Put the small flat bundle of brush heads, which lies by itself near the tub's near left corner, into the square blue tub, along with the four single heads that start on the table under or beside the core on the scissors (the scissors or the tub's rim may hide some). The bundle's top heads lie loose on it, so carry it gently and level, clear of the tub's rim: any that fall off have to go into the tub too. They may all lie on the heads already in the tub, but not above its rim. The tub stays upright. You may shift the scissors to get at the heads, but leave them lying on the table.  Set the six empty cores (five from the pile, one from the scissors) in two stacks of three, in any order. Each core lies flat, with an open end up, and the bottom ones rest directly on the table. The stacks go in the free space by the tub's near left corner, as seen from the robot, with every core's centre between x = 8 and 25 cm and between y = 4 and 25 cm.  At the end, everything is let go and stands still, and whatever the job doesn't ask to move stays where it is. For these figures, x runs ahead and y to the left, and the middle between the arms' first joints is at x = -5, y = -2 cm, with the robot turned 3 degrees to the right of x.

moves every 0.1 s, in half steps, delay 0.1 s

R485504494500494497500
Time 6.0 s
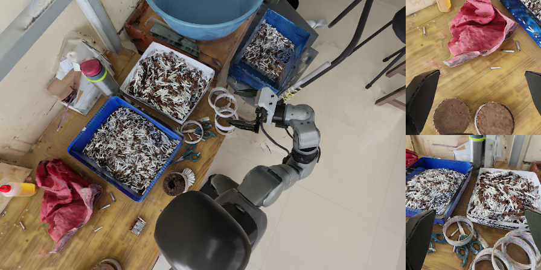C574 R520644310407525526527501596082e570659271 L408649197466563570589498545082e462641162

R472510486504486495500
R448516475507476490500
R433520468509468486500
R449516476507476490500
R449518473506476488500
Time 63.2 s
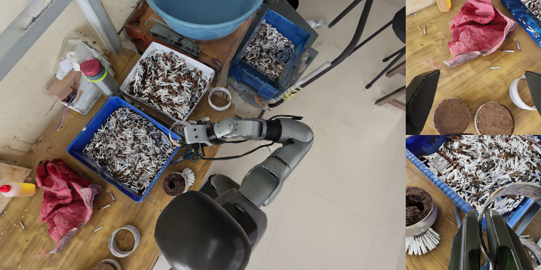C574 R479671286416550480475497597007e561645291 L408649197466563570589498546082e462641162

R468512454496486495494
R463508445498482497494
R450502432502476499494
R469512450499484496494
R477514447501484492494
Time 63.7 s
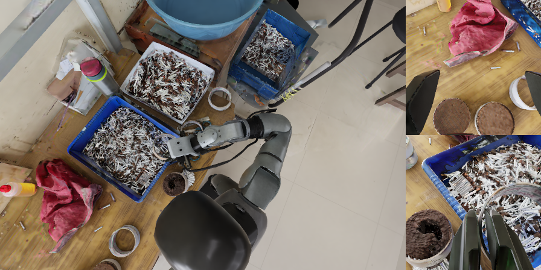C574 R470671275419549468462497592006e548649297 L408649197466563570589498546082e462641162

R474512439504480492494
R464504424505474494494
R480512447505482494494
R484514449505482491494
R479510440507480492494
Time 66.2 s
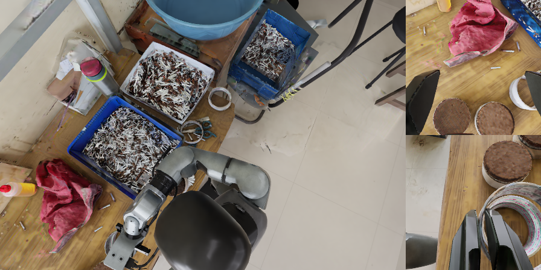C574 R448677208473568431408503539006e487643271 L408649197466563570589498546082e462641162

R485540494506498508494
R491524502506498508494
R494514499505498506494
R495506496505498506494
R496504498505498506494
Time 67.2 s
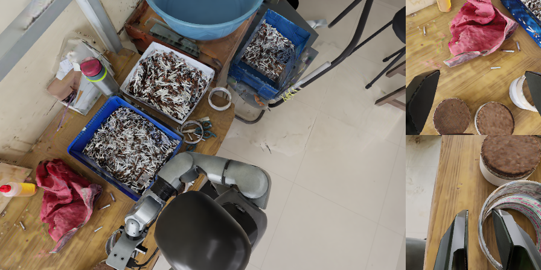C574 R446684207472568432408502539021e488647268 L408649197466563570589498546082e462641162

hold
hold
R501482504
R502464506
R506442505
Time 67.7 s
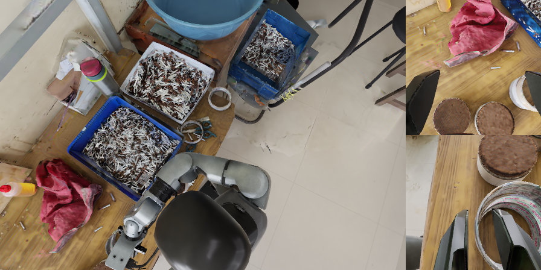C574 R445683208471569434408499538021e487645267 L408649197466563570589498546082e462641162

R508432507
R506452505
R506474501
R504492499
R503494500
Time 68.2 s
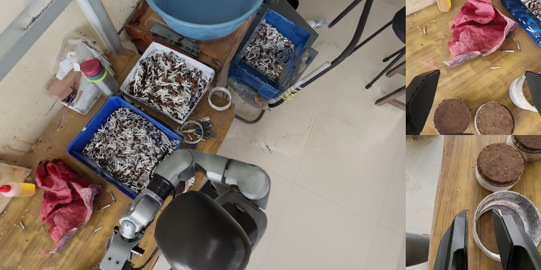C574 R446674209472569434408498538021e486641269 L408649197466563570589498546082e462641162

R503494500
R500494500
hold
hold
hold
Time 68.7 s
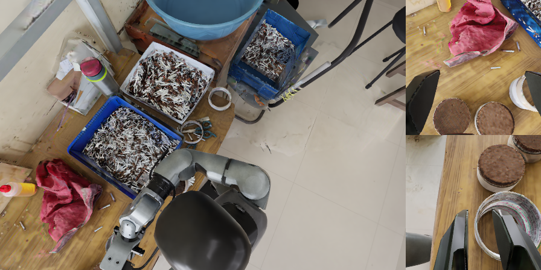C574 R446674209472569433408499538021e487641270 L408649197466563570589498546082e462641162

hold
R509494518
R516488538498502501500
R527488558497510502500
R533490566497516502500
R532492561498516504500
R530494562496520505500
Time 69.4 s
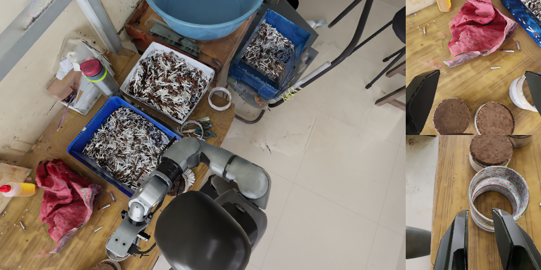C574 R450672220466568435411499546021e491644279 L408649197466563570589498546082e462641162

R528498566495524506500
R528500572495526506500
R528498572498526507500
R528498572498526507500
R528498572498526507500e568510546
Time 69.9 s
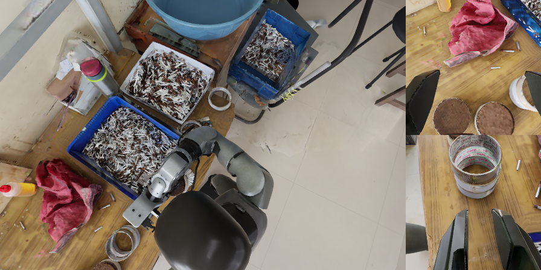C574 R455672236451564441422498563021e503651289 L408649197466563570589498546082e462641162

R526498573496526508500e575502546
R526498571493526508500
R526498563492524506500
R524496567493526508505
R526498571495526506505
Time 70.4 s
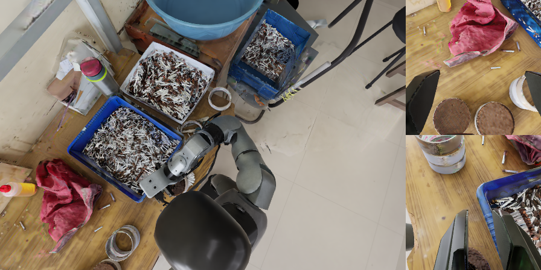C574 R461673254436561452438497579022e520653297 L408649197466563570589498546082e462641162

R526498571495528506500
R526496573496528508500
R527496575498528507500
R530498578500528507500
R518496549500518507500
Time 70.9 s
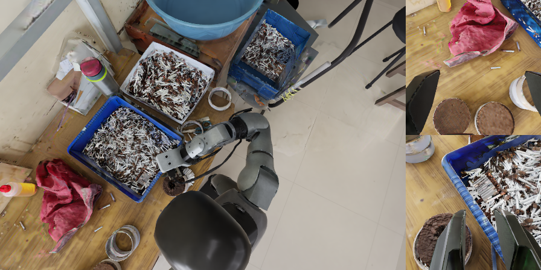C574 R470674271425558466459500591025e540652298 L408649197466563570589498546082e462641162

R521496550501518504500
R527498558500522503500
R540506575500528500500
R526500553502520503500
R527498555502520503500
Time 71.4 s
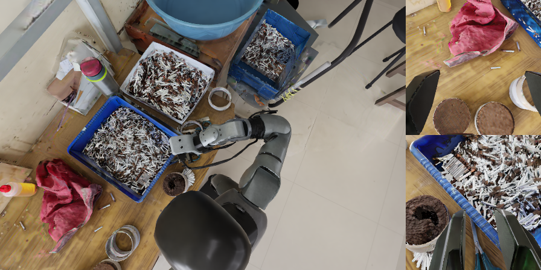C574 R476674281421557477473501596025e553649295 L408649197466563570589498546082e462641162

R535502559503522500500
R547508575502528496500
R530500555504518499500
R534500554503518498500
R545506559504520495500
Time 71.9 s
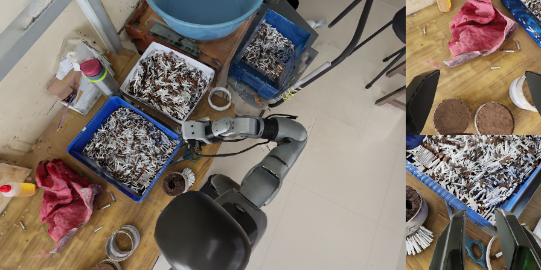C574 R483674293418556489488502599025e562646290 L408649197466563570589498546082e462641162

R558512569502526493500
R540504552505518496500
R542504551504518495500
R550510555502520493500
R563516565500526490500
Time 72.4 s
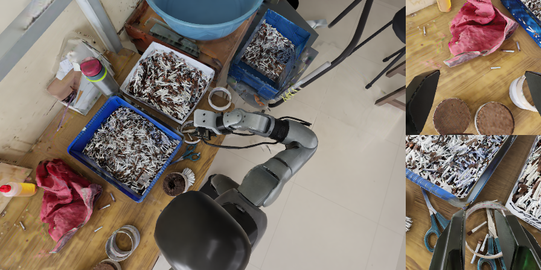C574 R492676303419559501502501600025e567645286 L408649197466563570589498546082e462641162

R545510549502520493500
R548510549502520493500
R556514553501522492500
R566518563500526487500
R548512546501518492500
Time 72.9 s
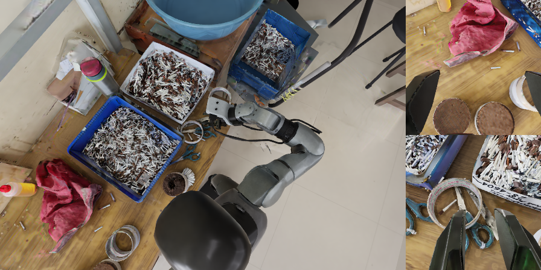C574 R503677315423563515519501598025e571644282 L408649197466563570589498546082e462641162

R546514540501514492500
R545514536500510493500
R548516536500510493500
R542514531501510494500
R537514525501508494500
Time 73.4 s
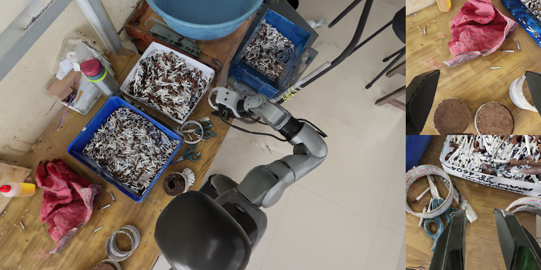C574 R510678322426564520526501597025e572644281 L408649197466563570589498546082e462641162

R528512516501506494500
R525512513501504494500
R523512510501502494500
R526512511500502493500
R524512509498502494500
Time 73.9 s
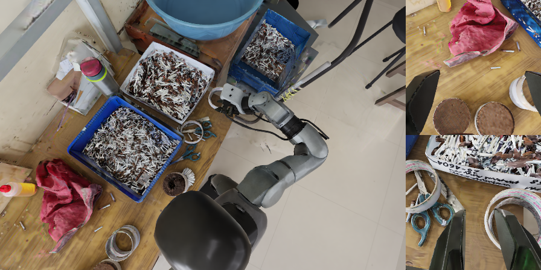C574 R513679326426564522528500596025e572644280 L408649197466563570589498546082e462641162

R523514507498502494500
R522512509
R520514507501502494500
R518514504500502493500
R516512501500502493500
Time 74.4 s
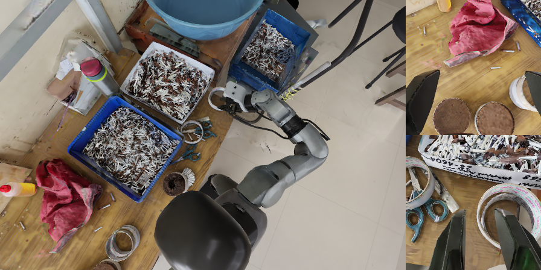C574 R516679328426564523529500596025e572644280 L408649197466563570589498546082e462641162

R514512499498502494500
R513512497498500494500
R513512497498500494500
R512512499500500493500
R510508500
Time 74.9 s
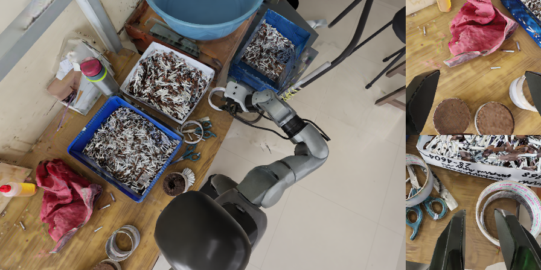C574 R517680327427565522529500596025e572644280 L408649197466563570589498546082e462641162

R506504501
R503502500
hold
hold
R490512503
R476522505
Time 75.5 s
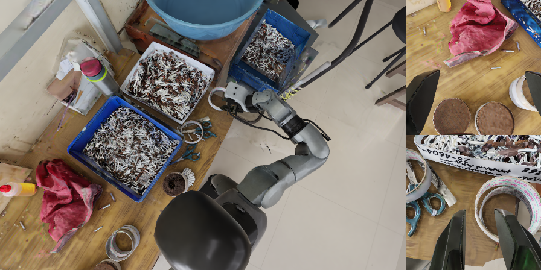C574 R517681327428566522529499596025e572644280 L408649197466563570589498546082e462641162

R465538510
R461550512
R469550509
R481546505
R493530500497502500474
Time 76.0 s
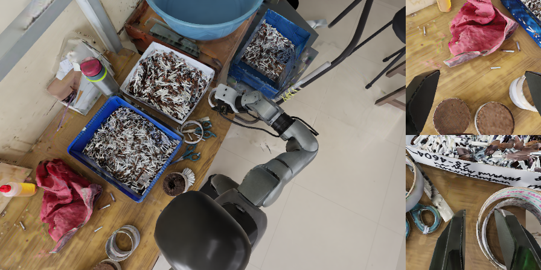C574 R510689330429567522529500596025e568648284 L408649197466563570589498546082e462641162

R496514501498502501474
R496502501501500502487
R494500499501500502493
R494500499501500502493
R496500498500500503493
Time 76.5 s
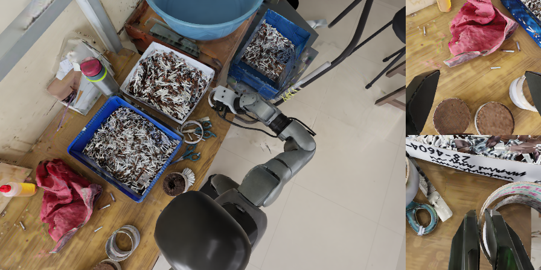C574 R510691330429567522529499596007e567649284 L408649197466563570589498546082e462641162

R496482498
R498462497
R497438500
R493420500
R494442499
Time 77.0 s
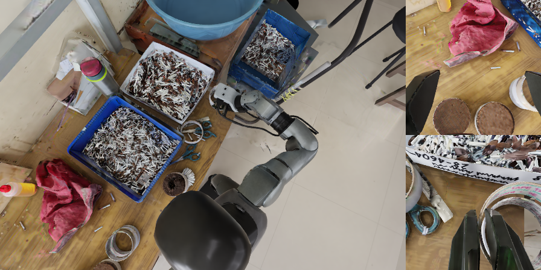C574 R510685330430567523530499595007e568647285 L408649197466563570589498546082e462641162

R495468496
R496488498
R496492498
R497492500
R497492500
R497494500
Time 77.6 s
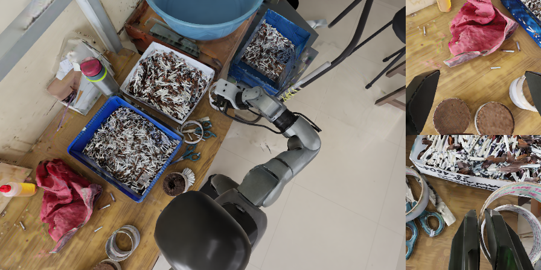C574 R510680330429566523530499595007e568644285 L408649197466563570589498546082e462641162

hold
hold
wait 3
R485496481500496500494
R469494463501490502494
R453490445501486504494
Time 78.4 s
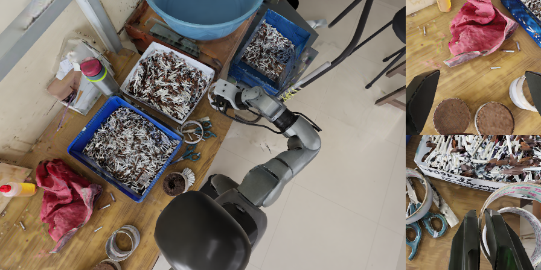C574 R508680328428566521528500596007e568644285 L408649197466563570589498546082e462641162

R447490437500484507494
R446490433500484507494
R448492432499482506494
R446492430498482504494
R445492429498482504494
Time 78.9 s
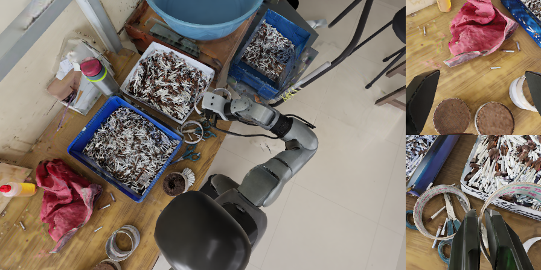C574 R496676315423562512515499599007e567646286 L408649197466563570589498546082e462641162

R460498445497488502494
R465500444497486502494
R461500439497484502494
R451496427498478504494
R465502441498484501494
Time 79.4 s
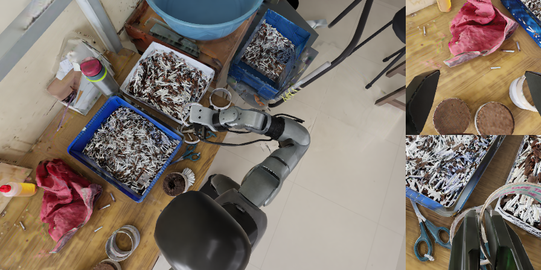C574 R487674304420560504504498600007e563647289 L408649197466563570589498546082e462641162

R468506439497482500494
R466504433498480501494
R459500420497474502494
R473506438497480500494
R476508435498476497494
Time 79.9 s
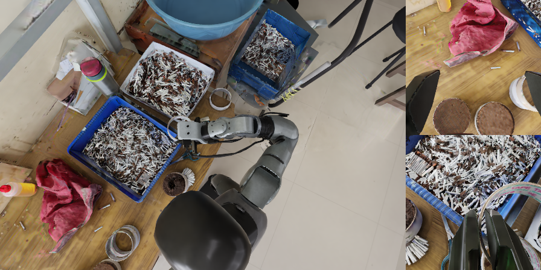C574 R479672291419557493489497599007e556649294 L408649197466563570589498546082e462641162

R475508428499472498494
R472504421499468498494
R478510416499466496494
R480512412501462494494
R489514430499468496494
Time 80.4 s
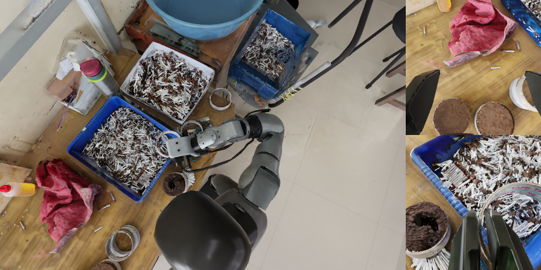C574 R473671277422557476468496595007e546651297 L408649197466563570589498546082e462641162

R495516431500466493494
R498516428502462493494
R495512418505454494494
R500518417507452492494
R502518418507452492494
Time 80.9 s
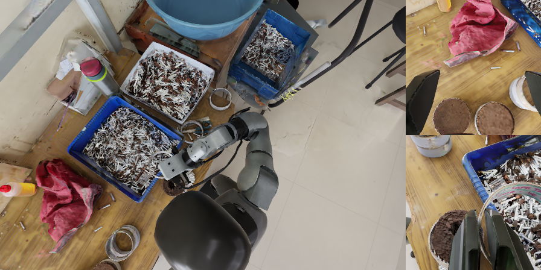C574 R471673262433560455443497582007e535652299 L408649197466563570589498546082e462641162

R502520420507452492494
R500518422507454492494
R499518423507454492494
R500518422507454492494
R500518424508454494494
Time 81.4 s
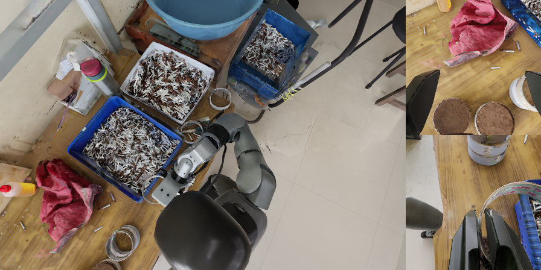C574 R471674244456564437417498556007e519652298 L408649197466563570589498546082e462641162

R499516423506452495494
R499516423508452497494
R496538435506462498494
R493562448506474498494
R491568462506482501494
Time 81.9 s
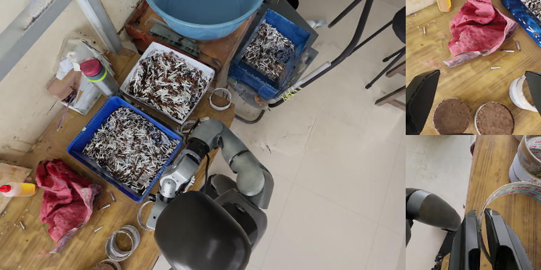C574 R470679229480567428404501528007e506650292 L408649197466563570589498546082e462641162

R492570470504488502494
R491572479502492503494
R495562486502496503494
R497548490504494505494
R500528493504494505494
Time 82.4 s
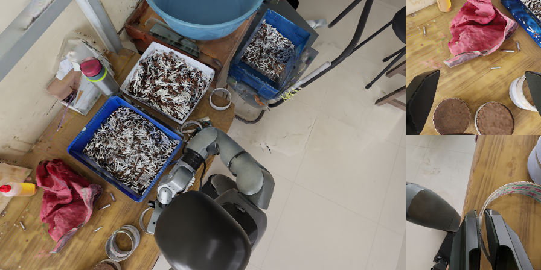C574 R468693225484568428403503524007e505655288 L408649197466563570589498546082e462641162

R498518491502494506494
R501508492501496504494
R503504490501496504494
R503502490501494504516
R503502490502494503516
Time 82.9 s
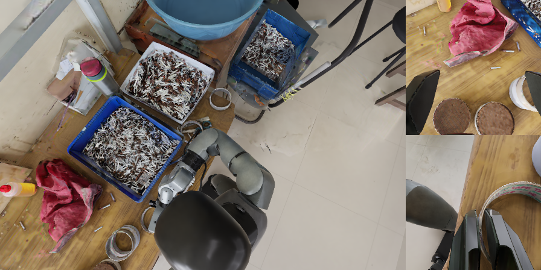C574 R468697225484568429403502524009e506657288 L408649197466563570589498546082e462641162

R503500490502494503512
R501500492
R501498492
R501498494
hold
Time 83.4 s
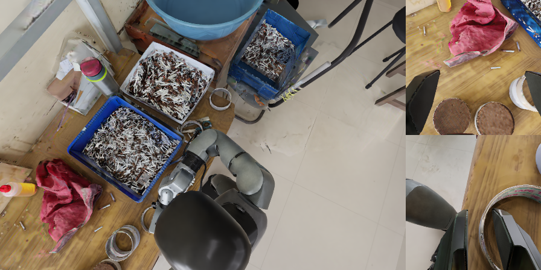C574 R468697224485569429402501522021e505656288 L408649197466563570589498546082e462641162

R501480502
R501462504
R503442508
R504434509
R503454508
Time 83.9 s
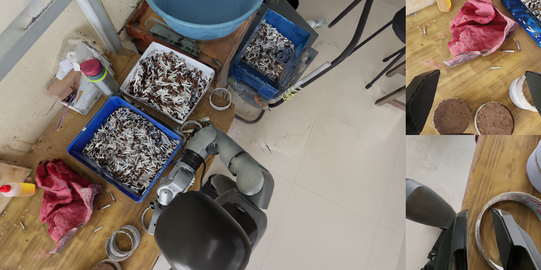C574 R468691225484569430402498521021e504654288 L408649197466563570589498546082e462641162

R504476502e502500503
R503492500e504508499
R500496503
R497498502
hold
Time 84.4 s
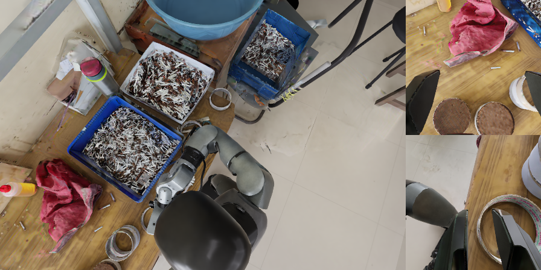C574 R469686226485569429402500521021e504653289 L408649197466563570589498546082e462641162

hold
hold
hold
R504482512
R509464521
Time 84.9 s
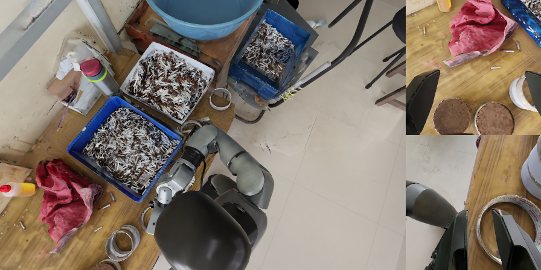C574 R469686226484569429402500521021e504653290 L408649197466563570589498546082e462641162

R513446543497510500500
R514438557497520500500
R503454566496532501500
R495474559496538501500
R487488558494544502500
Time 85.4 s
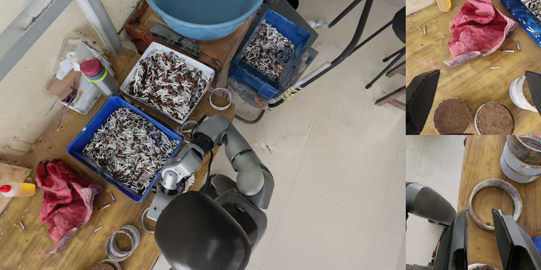C574 R470676237473568431406499535021e511649296 L408649197466563570589498546082e462641162

R483490561497544502500
R483492563497544502500
R483492563497544502500
R485492562497546502500
R486492564497546502500
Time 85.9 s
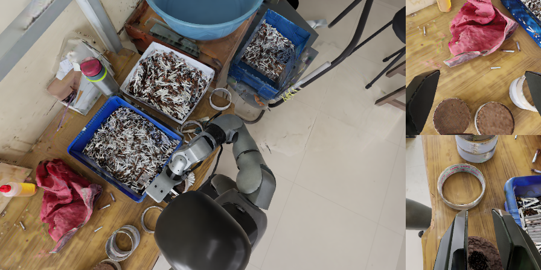C574 R466675250450564442423498564021e520652298 L408649197466563570589498546082e462641162

R494494568497546500505
R499496571497546500505
R511498577499544498500e555488513
R519500581499544498500e567480514
R530500578498540497500
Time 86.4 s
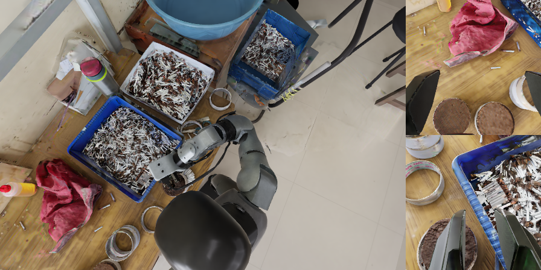C574 R466674266432564463451498587025e529655298 L408649197466563570589498546082e462641162

R531496567494536499500
R529496558497528500500
R533496556497526500500
R539498561499526498500
R547500567499528496500
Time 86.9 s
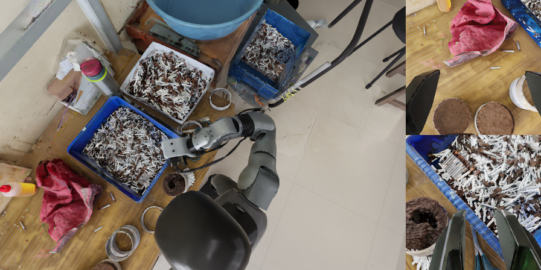C574 R474675281426565481475500597025e543651298 L408649197466563570589498546082e462641162

R528496544500518500500
R530496545502516499500
R539500554503518498500
R554504567504522495500
R533496550502516499500
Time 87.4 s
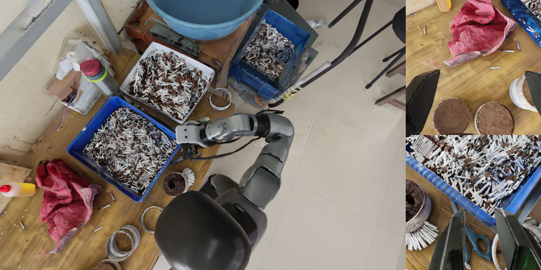C574 R484677292427568492491502600025e556648294 L408649197466563570589498546082e462641162

R534494554504516499500
R542498558502518496500
R558506569502524493500
R537498552505516496500
R537498552505516496500
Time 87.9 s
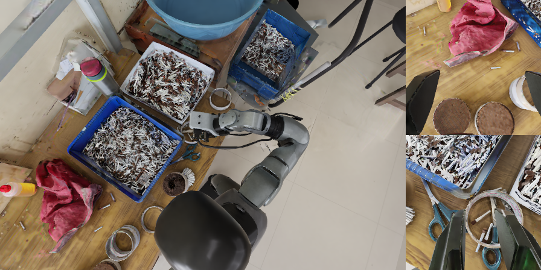C574 R493677302428569501503502600025e563646290 L408649197466563570589498546082e462641162

R544502557502518496500
R559506571502522493500
R540502552502516496500
R542502551502516496500
R549508553502518496500
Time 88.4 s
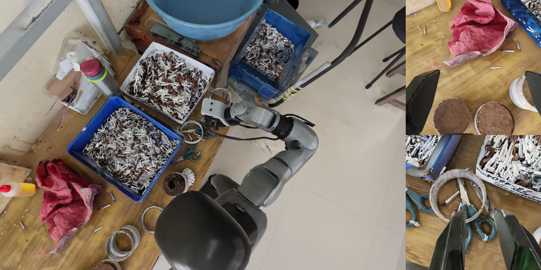C574 R501678312430571510515501599025e567644286 L408649197466563570589498546082e462641162

R560512565502520493500
R542506548502514496500
R537512542502510496500
R537518535502508496500
R538524534501508494500
